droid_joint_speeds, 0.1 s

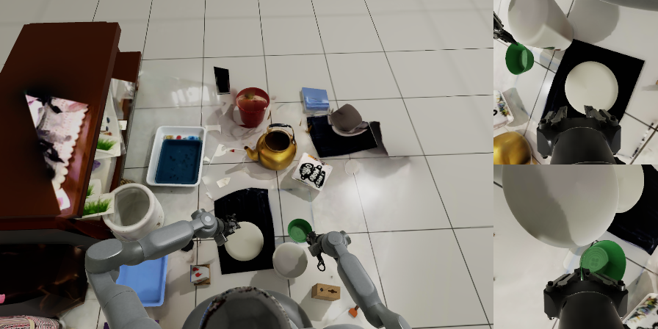R joints -57 48 7 88 -54 11 -54, 425 -301 109, 29 16 -94, 83 45 33, 3. L joints -2 -52 69 -88 26 -2 38, 468 32 186, 20 -39 -90, -42 79 -44, 36. Camera 66 -1 1542, 48 -2 -88, -4 -100 0

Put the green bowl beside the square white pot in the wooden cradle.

[0.27, 0.12, -0.17, -0.09, -0.06, 0.18, -0.21, 1.00, -0.14, -0.14, -0.03, -0.01, -0.18, 0.15, 0.44, 0.63]
